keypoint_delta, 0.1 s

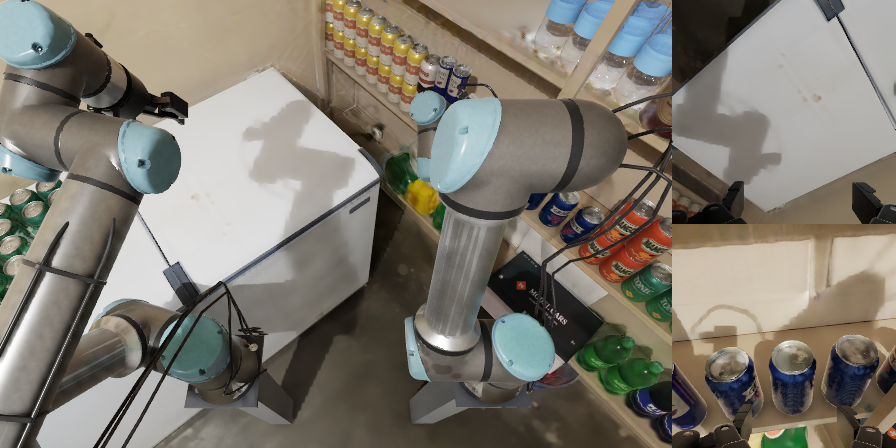R 367 814 773, 59 73 35, 49 2 -87, 71. L -349 507 550, -2 87 50, -100 -1 -1, 87. Camera 977, -2 85 52, 100 2 0

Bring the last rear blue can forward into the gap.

R459461479515510475488508473 L500500500496500500505500500
